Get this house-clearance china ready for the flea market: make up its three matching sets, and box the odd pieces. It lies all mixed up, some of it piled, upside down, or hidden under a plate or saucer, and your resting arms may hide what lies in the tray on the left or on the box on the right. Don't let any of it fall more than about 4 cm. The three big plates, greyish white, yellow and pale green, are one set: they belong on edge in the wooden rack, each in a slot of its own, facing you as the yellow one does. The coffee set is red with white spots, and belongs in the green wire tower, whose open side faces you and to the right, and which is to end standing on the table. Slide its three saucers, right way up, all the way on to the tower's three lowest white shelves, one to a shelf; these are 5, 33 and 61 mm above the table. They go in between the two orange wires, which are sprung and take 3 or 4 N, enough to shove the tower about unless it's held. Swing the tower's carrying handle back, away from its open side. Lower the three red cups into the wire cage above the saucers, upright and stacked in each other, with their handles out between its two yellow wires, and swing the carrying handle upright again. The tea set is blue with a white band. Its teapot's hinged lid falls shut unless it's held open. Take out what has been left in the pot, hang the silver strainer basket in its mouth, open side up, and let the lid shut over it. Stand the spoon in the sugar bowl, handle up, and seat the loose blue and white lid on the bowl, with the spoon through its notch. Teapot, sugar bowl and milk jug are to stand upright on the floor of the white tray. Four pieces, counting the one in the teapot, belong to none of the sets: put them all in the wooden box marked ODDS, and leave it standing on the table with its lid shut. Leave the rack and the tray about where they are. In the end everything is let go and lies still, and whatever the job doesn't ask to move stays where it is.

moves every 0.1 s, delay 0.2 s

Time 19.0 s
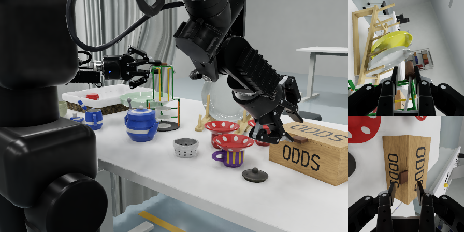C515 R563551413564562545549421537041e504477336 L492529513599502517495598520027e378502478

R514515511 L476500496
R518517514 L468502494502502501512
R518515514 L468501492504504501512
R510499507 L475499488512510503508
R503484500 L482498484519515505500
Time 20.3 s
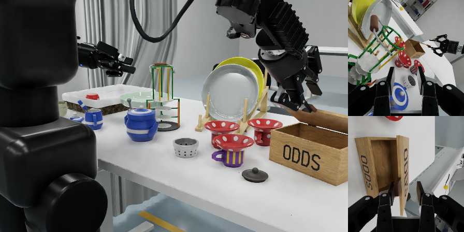C515 R575537422559569542556428540041e516470341 L472527494593521469509567573038e364487493

R533477522496500505500 L492496484524521505500e507468525
R536480523496500505500 L495497485525521505500e511467525
R531487522497500504500e522487535 L497499489526522505500
R526489521498500503500e518486532 L500499488525522505500
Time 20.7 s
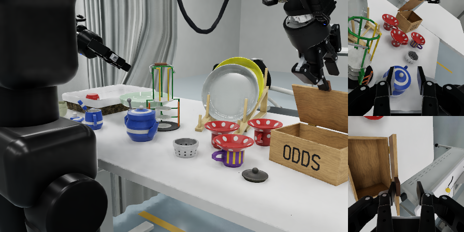C515 R584529428553576537562435545041e523467349 L468527486580539455526545585038e365478501

R517492511 L502502487524521505500
R508494506 L505502487524521504500e529476517
L508505487524522504500e536475516
Re504488500 L510506491525522504500
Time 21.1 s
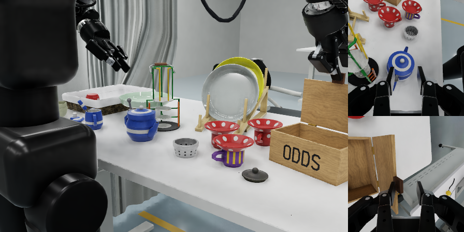C515 R594526435549580534565440547041e530462361 L466530480559565452553514584038e374469508

Re505485500 L512507489524522504500
R505495497 L512509487523523504500
R502498498 L513510486523523504500e554476500
R499501498 L513511486523522505500e558472495
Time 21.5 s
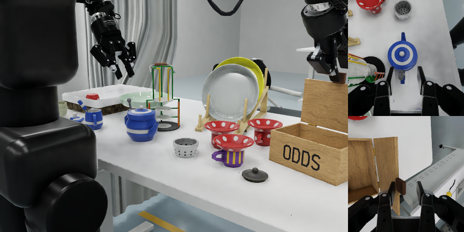C515 R594526436549580534565441548041e531460361 L468536478540584464575493566038e389461512

Re504486501 L514509490525523504500
Re504485502 L514510490525523504500
R503497499 L511511488523522505500
L511511488522521505500e557479466
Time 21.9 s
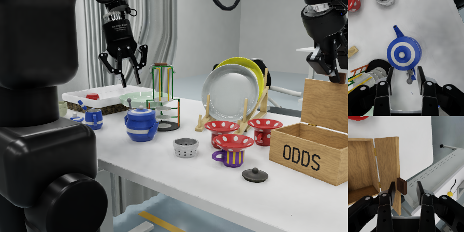C515 R594526435548581534565441548041e531458361 L472541475525596485592482535038e411453509

R499502499 L509508490516516504500e546479468
L510504494513512502500
R507501504499500502500e505489512 L506502498507506501500
R514502507498500503500e507490522 L501501498
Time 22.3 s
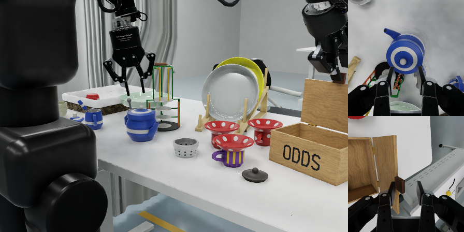C515 R594526435549580534565441548041e532456362 L475546472517598506598483507038e429447499

R513496509 Le504490496
R503498507 Le504490496
R498501502 L502499502
hold
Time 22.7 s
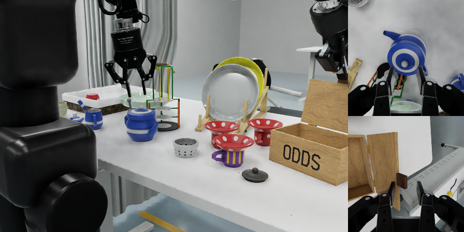C515 R598526437547582532566443548041e533454367 L475546471516598508599484504038e433445496

hold
hold
hold
hold
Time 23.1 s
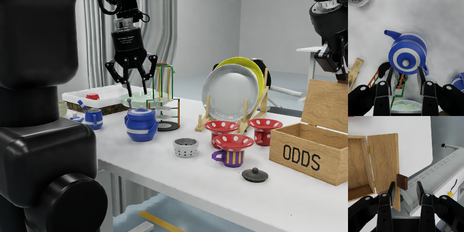C515 R597526437547582532566443549041e533454367 L475546472516598509599484503038e434444495

hold
hold
R493491496 L501506501
R487481491 L503513502
R488476488 L502517501
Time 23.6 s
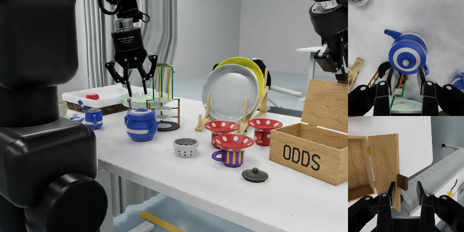C515 R597525437546582533566443549041e533453366 L476546472516598509599483503038e434444495

R491477489 L501518500e507503492
R496486495e500482494 L501517500e508501491
R501493498e501485500 L504513502
R503495499 L502508500500500500495
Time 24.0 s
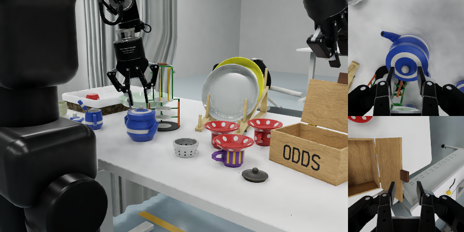C515 R591518434546583533567444549041e533448360 L476553473516598509599484503038e436447493

R502497500 L499504499499500500495
L499501499500500500490
L499500500500500500490
L499500499500500500490
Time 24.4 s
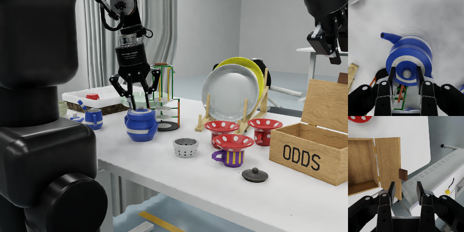C515 R592517434546582533566443549041e533445361 L477556473516598509599483503034e437448492

L499500499500500500490
L499500500500500500490
L499500500500500500490
L500500500500500500492
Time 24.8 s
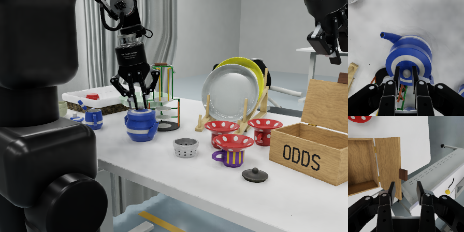C515 R592517434546582533566443549041e533445361 L477556473516598509599483503021e437448492

L500500500500500500493
L500500500500500500494
L500500500500500500495
L500500500500500500495
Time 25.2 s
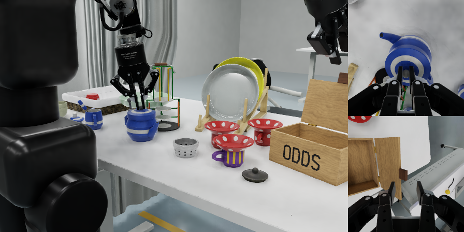C515 R592517434546582533566443549041e533445361 L477556473516598509599483503013e437448492

L500500500500500500505
hold
hold
hold
L500498501495500496500
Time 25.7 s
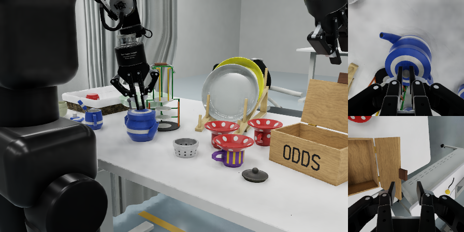C515 R592517434546582533566443549041e533445361 L477556473516598509599483503013e436448493

L499495502491500492500
L497493504488499490500
L496493504488499490500
L496493505488499490500
L495494505488499490500
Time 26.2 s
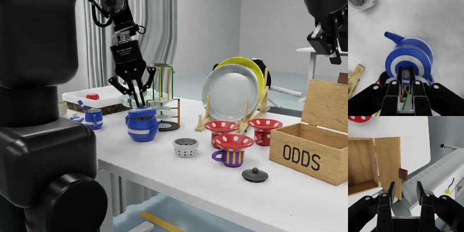C515 R592517434546582533566443549041e533445360 L477554473528596497596473505013e428448500

L495494506488499490500
L495494506488499490500
L494495507488498490500
L493496507488498490500
